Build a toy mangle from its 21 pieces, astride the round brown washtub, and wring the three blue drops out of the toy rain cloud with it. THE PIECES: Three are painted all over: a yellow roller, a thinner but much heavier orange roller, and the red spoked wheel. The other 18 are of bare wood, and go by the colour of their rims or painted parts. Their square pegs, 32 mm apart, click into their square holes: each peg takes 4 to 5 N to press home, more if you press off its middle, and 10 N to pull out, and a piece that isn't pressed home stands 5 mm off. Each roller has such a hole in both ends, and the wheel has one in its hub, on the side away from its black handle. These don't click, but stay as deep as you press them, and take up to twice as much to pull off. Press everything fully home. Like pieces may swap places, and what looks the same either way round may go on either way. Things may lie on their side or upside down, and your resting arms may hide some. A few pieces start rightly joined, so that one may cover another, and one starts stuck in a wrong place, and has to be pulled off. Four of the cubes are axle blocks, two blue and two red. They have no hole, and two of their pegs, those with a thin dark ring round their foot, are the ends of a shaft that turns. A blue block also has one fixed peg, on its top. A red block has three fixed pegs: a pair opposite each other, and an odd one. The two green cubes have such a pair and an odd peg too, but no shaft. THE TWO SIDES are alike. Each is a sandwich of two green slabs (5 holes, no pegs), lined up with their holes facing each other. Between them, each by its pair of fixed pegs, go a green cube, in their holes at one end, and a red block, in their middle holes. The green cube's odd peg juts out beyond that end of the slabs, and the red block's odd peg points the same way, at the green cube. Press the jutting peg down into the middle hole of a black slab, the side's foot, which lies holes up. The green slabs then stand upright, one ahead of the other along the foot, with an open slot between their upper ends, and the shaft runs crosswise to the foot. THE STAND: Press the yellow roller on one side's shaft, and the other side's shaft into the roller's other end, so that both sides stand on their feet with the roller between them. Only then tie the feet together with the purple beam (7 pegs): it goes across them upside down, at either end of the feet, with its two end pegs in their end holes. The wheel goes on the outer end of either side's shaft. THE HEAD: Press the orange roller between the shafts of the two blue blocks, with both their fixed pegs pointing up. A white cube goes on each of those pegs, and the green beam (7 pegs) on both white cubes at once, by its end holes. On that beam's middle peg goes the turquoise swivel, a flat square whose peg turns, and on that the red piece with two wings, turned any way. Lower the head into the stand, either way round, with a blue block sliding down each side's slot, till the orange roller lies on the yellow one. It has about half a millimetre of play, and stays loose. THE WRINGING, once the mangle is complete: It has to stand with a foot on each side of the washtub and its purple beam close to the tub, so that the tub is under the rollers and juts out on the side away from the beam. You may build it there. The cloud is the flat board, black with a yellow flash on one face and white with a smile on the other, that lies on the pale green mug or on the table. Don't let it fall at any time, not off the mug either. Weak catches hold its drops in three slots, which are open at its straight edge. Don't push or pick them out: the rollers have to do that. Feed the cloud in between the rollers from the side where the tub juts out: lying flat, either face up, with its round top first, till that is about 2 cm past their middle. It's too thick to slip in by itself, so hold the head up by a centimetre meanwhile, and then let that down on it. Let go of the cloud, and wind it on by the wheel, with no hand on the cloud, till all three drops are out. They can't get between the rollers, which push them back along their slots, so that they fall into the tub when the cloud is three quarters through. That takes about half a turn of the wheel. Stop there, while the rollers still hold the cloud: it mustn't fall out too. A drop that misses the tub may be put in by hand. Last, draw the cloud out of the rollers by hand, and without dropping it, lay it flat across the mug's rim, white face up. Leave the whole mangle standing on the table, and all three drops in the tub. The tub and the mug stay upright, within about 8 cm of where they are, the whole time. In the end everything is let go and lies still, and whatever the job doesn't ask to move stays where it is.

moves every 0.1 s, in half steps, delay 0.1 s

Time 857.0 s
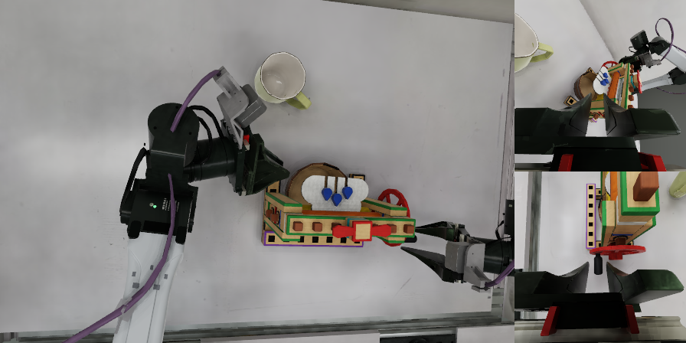C600 R598647208418558503504501600036 L533631246597520516526423441022

hold
hold
R500500500500502500472
R500500500500500500472
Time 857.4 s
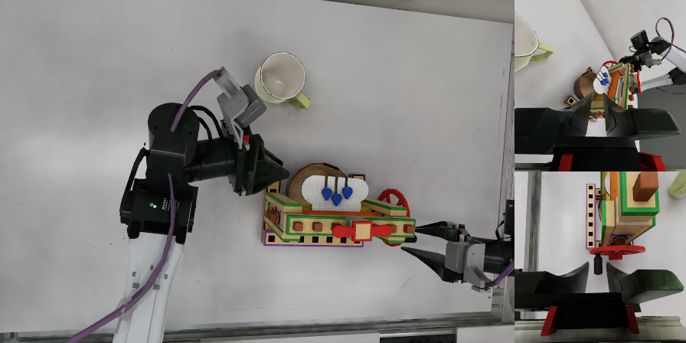C600 R598647208418558503504501600032 L533632246597520516526423441022

R500500500500500500481
R500502497498500499492
R500502497498500499492
R503502497498500499492
R503502497
R503502497
R500502497
hold
R500502497
hold
R503502497
R503502497
R503502497
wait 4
R503506497
R505508497497502500490
R505516494
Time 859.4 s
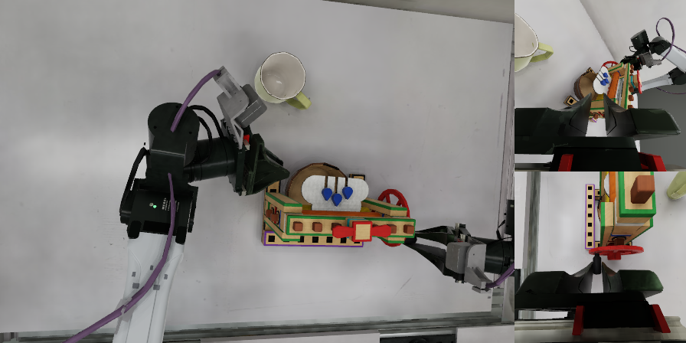C600 R598647209418557504504499600017 L533631246597520516526423441022

R504524493
R504534493
R504540495
R503544500
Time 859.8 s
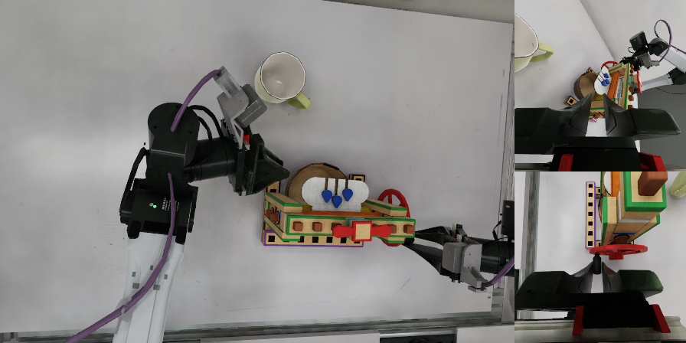C600 R598649208418557504504499600017 L533631246597520516526423441022

R503546505
R501548511
R500552516
R501552521
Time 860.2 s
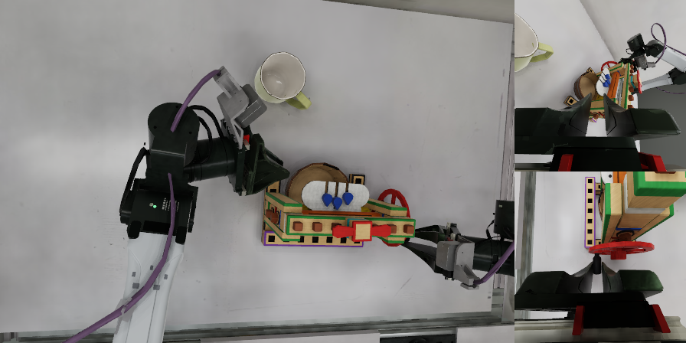C600 R598653208418557504504499600017 L533631246597520516526423441022

R501548527
R502542533
R502538538
R503530544
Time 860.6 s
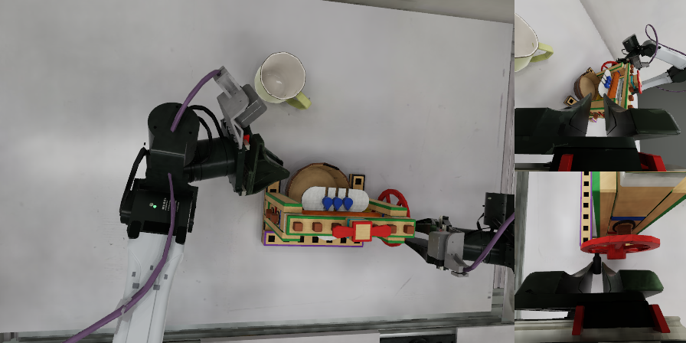C600 R598658211418557503504500600017 L533631246597520516526423441022

R503524549
R504516552
R505510553
R506502556
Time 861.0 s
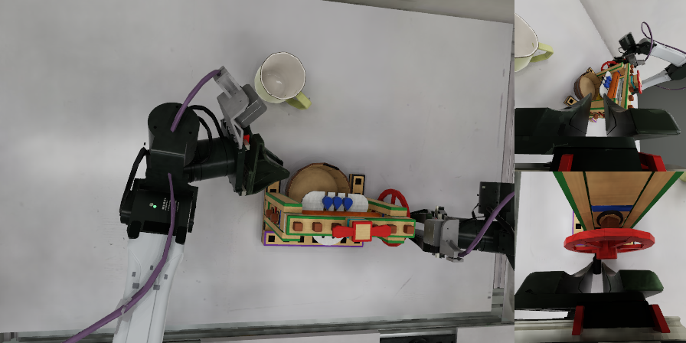C600 R598661215418557503504502600017 L533631246597520516526423441022

R506494556
R503492544
R501486537
R501482534
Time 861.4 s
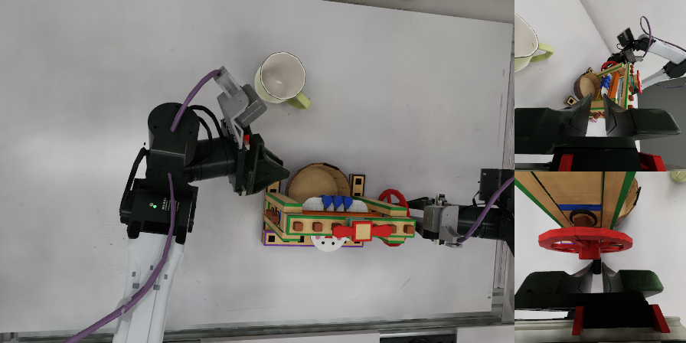C600 R599661221419558503504500600017 L533631246597520516526423441022

R499480533
R500480526
R498488512493500502490
R499496504490500502490
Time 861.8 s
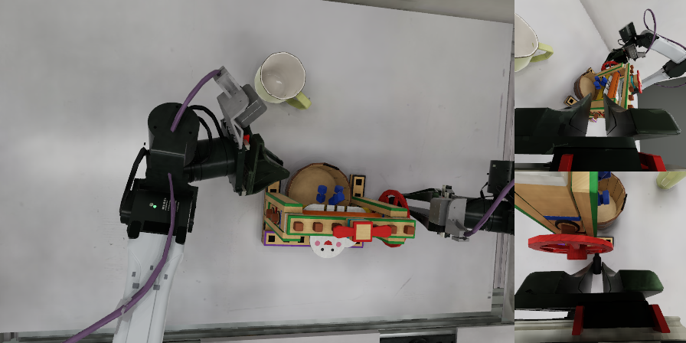C600 R599657226419558506504495600017 L533631246597520516526423441022

R498502499487500503490
R497504497487500503490
R497506497490500502490
R498508496490500502490
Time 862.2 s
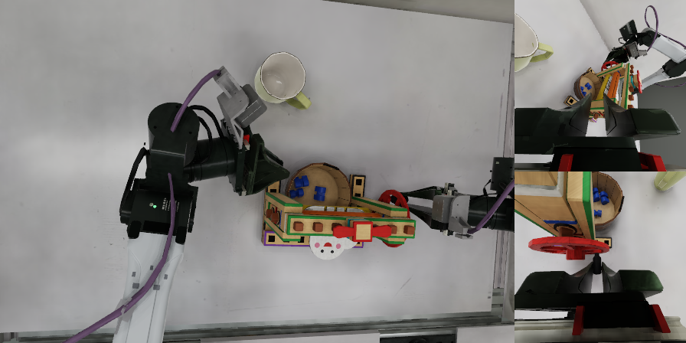C600 R599656227419558506504496600017 L533631246597520516526423441022

R498508496490500502490
R498508496490500502490
R498508496490500502490
R498508496490500502490
R498508496490500502490
R498506496493500502490
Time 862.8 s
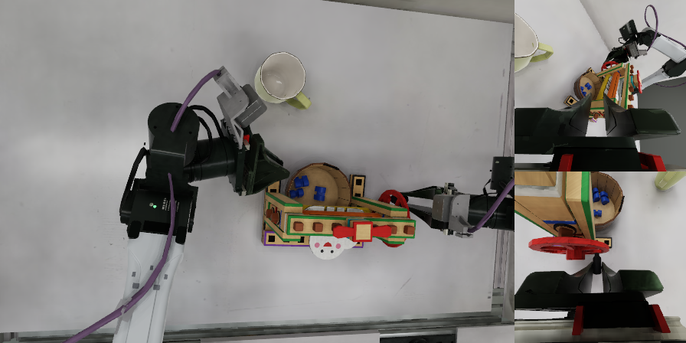C600 R599656227419558505504498600017 L533631246597520516526423441022

R497504497
hold
hold
hold
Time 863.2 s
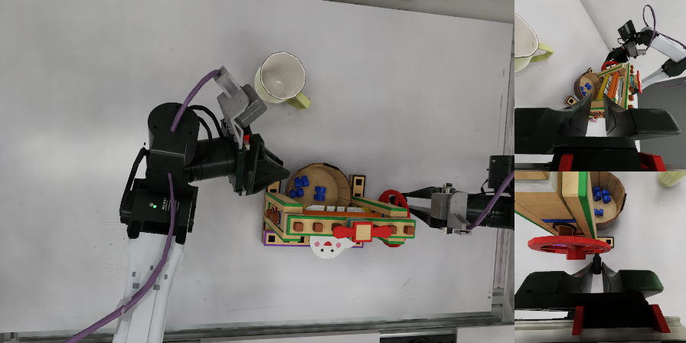C600 R599657226419558503504500600017 L533631246597520516526423441022

R500500500500500500522 L497494497505498504500
R500500500500500500522 L491486495509498505500
R500500500500500500520 L484468485520494514500
L479450478532492518500
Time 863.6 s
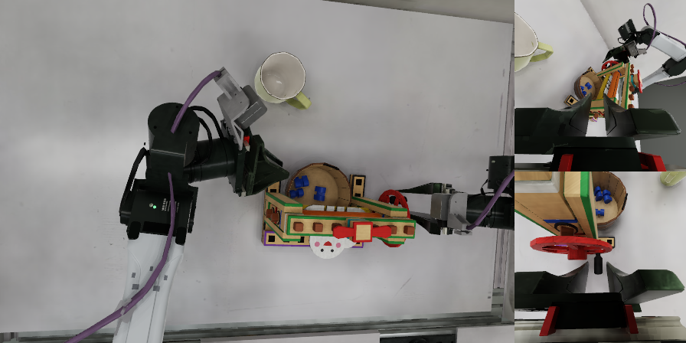C600 R599657226419558502504502600037 L533631246596521516526424440022

R501500506 L475438464541488526500
R501500506 L474442453546488530500
R508498506 L476466441542486534500
R516498508504502498500 L482488436536486538500
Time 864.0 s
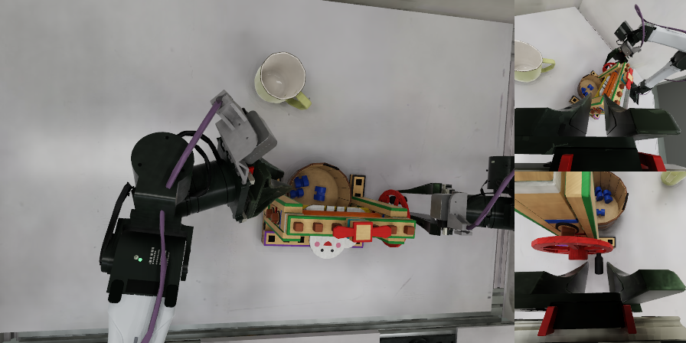C600 R599657225419558502504502600038 L530616241594524526535444425022

R528494507504502495500 L490506433534484541500
R541490507504502493500 L497510431534484541500
R555486506503500490500 L500516430534484544500
R563486502503500487500 L501518436535482542500
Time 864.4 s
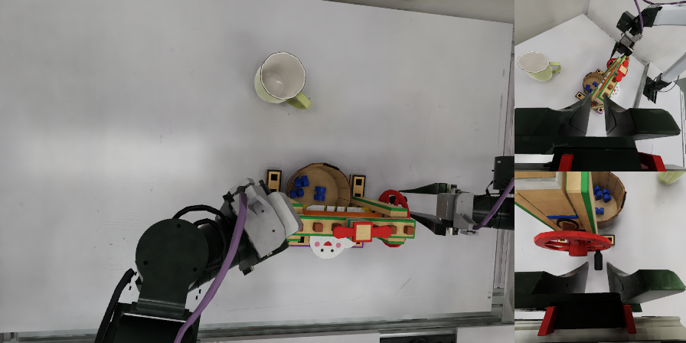C600 R602655226419558503505502600038 L530609229588532536546468417022

R564492498501498483500 L504526441534482544500
R560498493498498483500 L506536445533480545500
R547504490498496483500 L507542454531478544500
R539508490499496486500 L505546463530476543500
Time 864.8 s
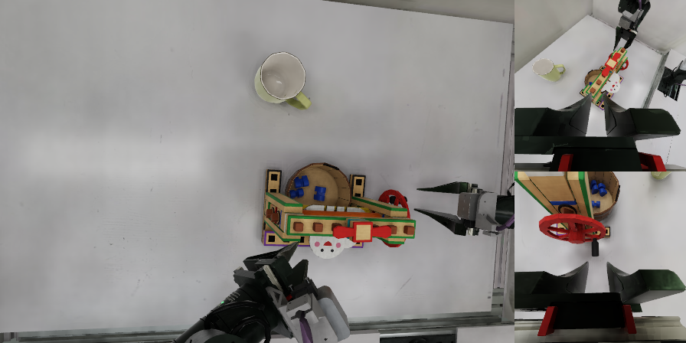C600 R609652227420560505507500600038 L535606215581537546551494414022

R530510491497496487500 L503550471528476541500
R527510496499496489500 L503550477528474541500
R521510499500498490500 L505550481528474541500
R520510498500498490500 L507550482530474540500
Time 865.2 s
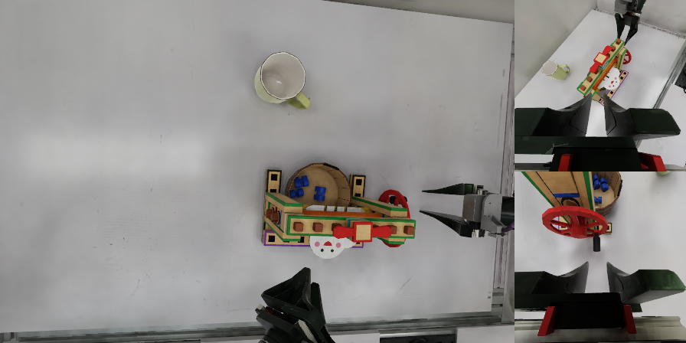C600 R611652226421562504506501600038 L540608206573541554553516417022

R518510500500498490500 L506552487530474540500
R518510500500498490500 L506552489532474539500
R518510500500498490500 L511550493535474539500
R518510500500500490500 L517552496538474539500
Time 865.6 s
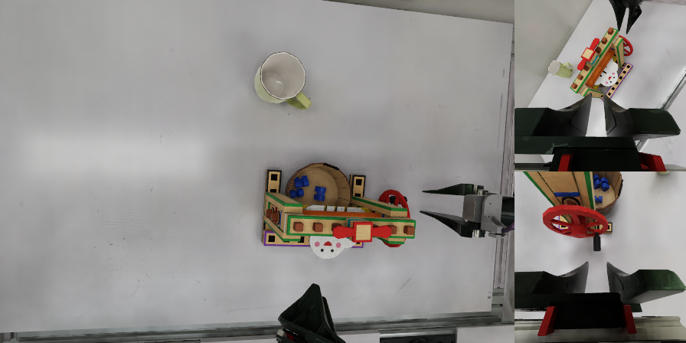C600 R611652226421562504505501600038 L545613198564545562550536422022

R518510500500500490500 L521562499540472543500
R517510501500500490500 L521564499543472543500
R517510501500500490500 L520564504544470544500
R517510501500500490500 L517562504547472544500
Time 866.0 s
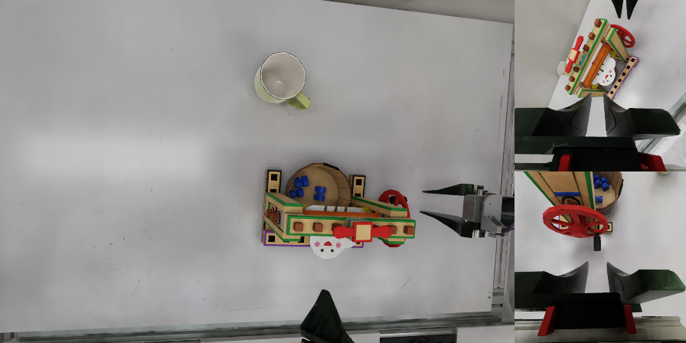C600 R611652226422562503505501600038 L552621193553546572543558431022

R518510500500500490500 L514560509548472542500
R517510501500500490500 L512558510548472542500
R517508501502500491500 L507558514550472541500
R514508501501500493500 L504556514548472539500
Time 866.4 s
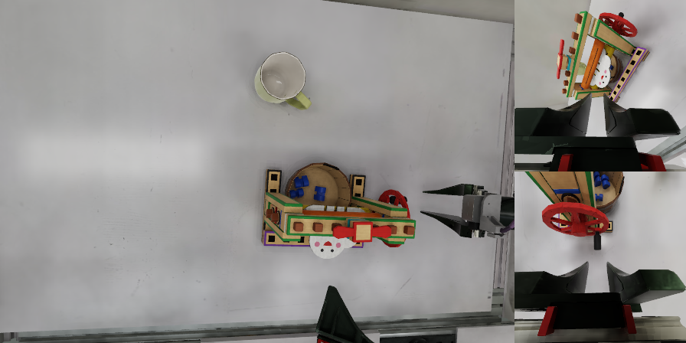C600 R612652226422563503505501600038 L558631192539541583531579447022

R514506501502500494500 L499550517548474536500
R512506502502500494500 L493542518546474535500
R512506502 L486526514537478525500
R512506502 L483522512533480522500
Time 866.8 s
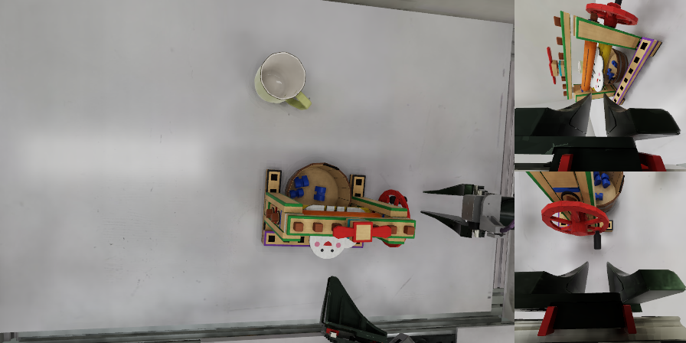C600 R612652226423563503505501600038 L561640193526531592517592465022

R512506502 L481518510530480520500
R512506502 L482518506524482515500
R512506502 L476524507523484516500
R509504502 L475520508521484515500
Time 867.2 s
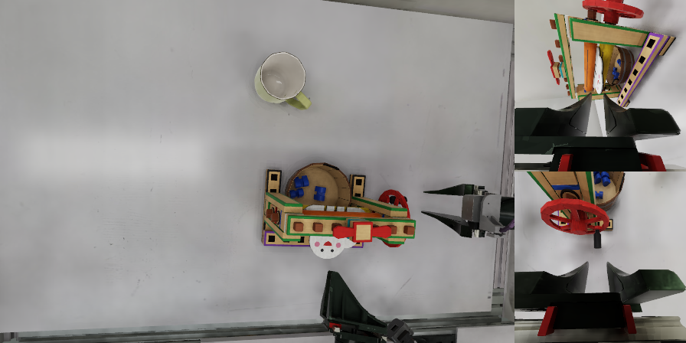C600 R612653226423564503505501600038 L562642195520522596511596476022

R505502504 L474518507518484512500
L476522507517484514500
L476524504519486515500
L475524503519486515500
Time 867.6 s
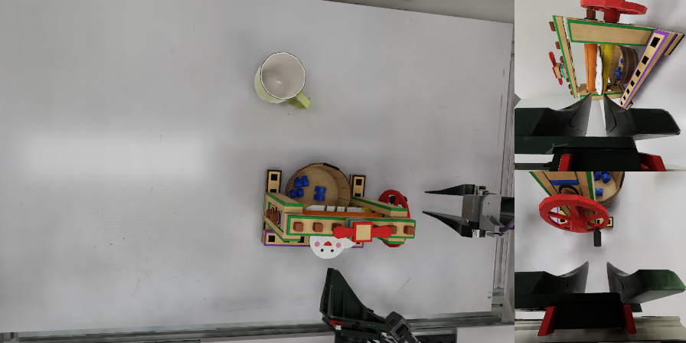C600 R613653225424565503505501600038 L563642196517516597507598483022

L473526501519486515500
L473520501515486513500
L475514503514486509500
L473514501511488506500
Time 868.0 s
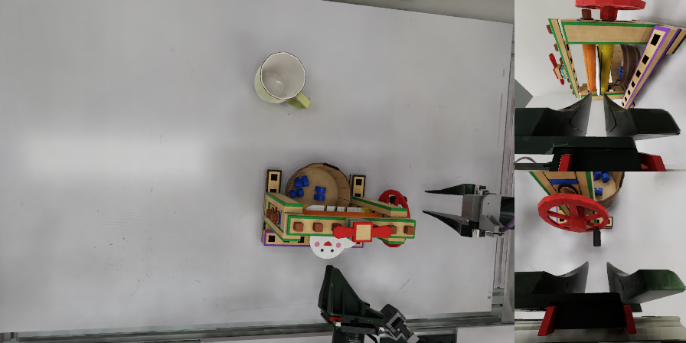C600 R613653226424565503505501600038 L563644197515509598501600490022

L473516501508488506500
L472518500505490507500
L472520500503490505500
L472524500502490507500
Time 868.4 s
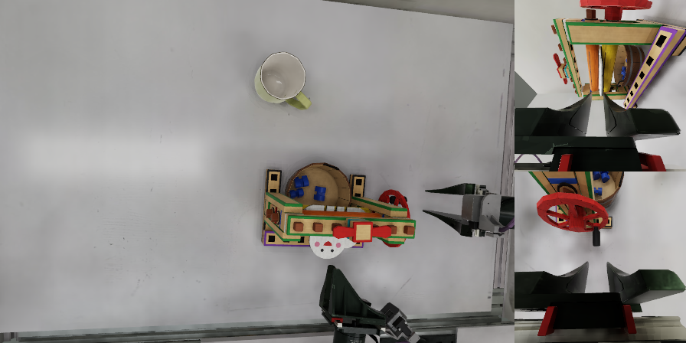C600 R613653226424565504505500600038 L563643197514506599501600494022

L472526500502490507500
L472528500501490508500
L472528500501490508500
L472528500499490507500
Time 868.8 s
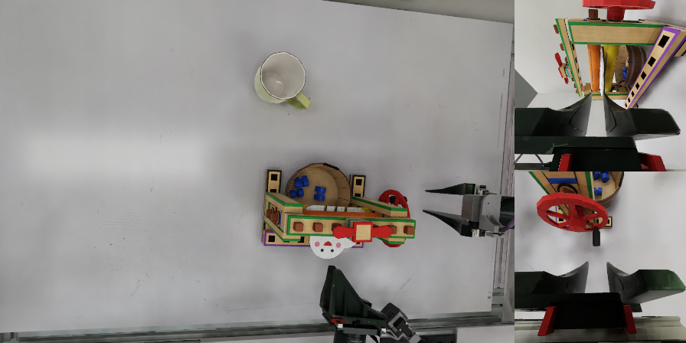C600 R613653226424565504505500600038 L563643197514505599502600495022

L472528500499490507500
L473528501499490507500
L473528501499492507500
L474528500499492507500
L474528500499492507500
L473528501499492507500
L473528501499492507500
L474528500499492507500
L474528500499492507500
L473528501499490507500
L473528501499490507500
L474528500499492507500
L474528500501492506500
L473528501501492506500
L474528500501492506500
L473530501499492507500
L474530500499490507500
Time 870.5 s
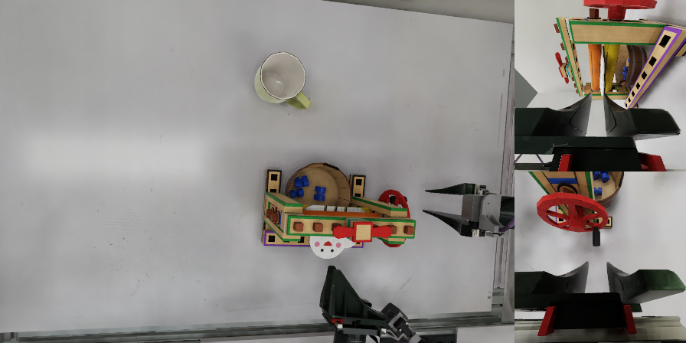C600 R613653226424565504505500600038 L563642197513505599502600495022

L474530500499492507500
L474530500499492507500
L474530500499492507500
L474530500499492507500
L474530500499492507500
L476528501499492507500
L483518502500494503500
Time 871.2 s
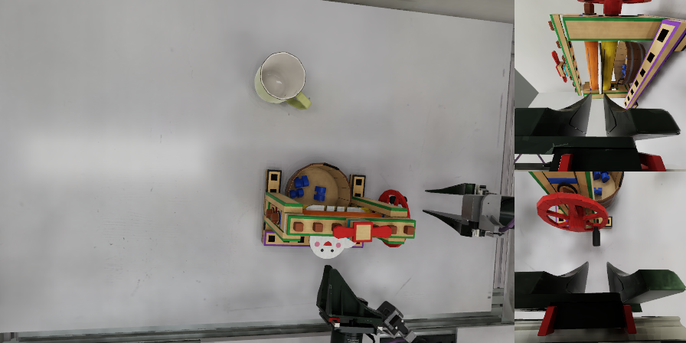C600 R613653226424565504505500600038 L561644197512505599499600495022

L490506502
L493500502
L495500503
L496500502
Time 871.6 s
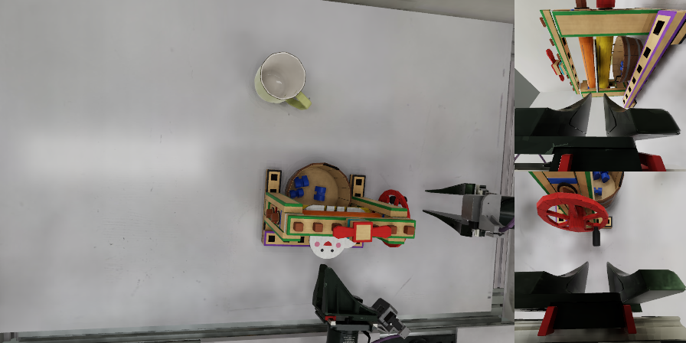C600 R613653226424565504505500600038 L560646196511506599498600495022

L496500502
L496500502
L496500502
L496500502
L496500502
L496500502
L497502503
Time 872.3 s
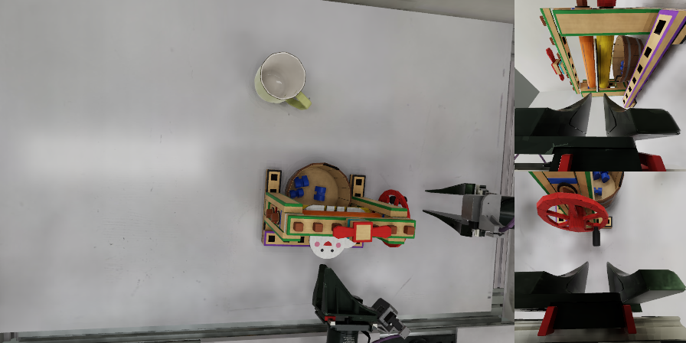C600 R613653226424565504505500600038 L560646196510505599498600495022

hold
hold
hold
hold
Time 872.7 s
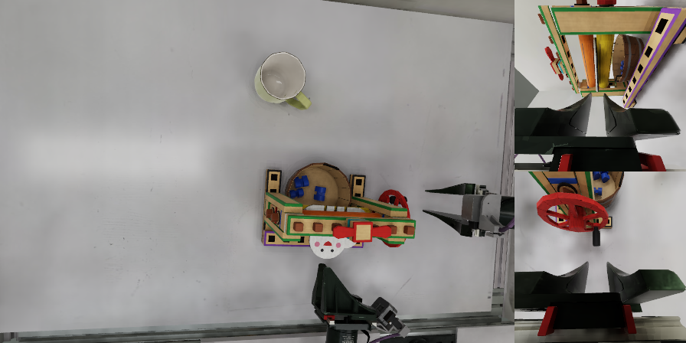C600 R613653226424565504505500600038 L560646197510505599499600495022

hold
L500500503
L501500506
L501498511503500500500
L504498517
L506496521504500501500
L509492523
L512488523504504501500
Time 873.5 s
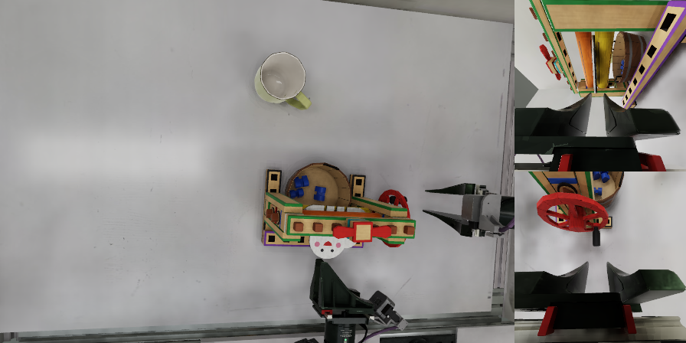C600 R613653226424565504505500600038 L558647199507504600499600496022

L518486522506506499500
L520486516504506498500
L523486516503508500500
L524484517501508498500
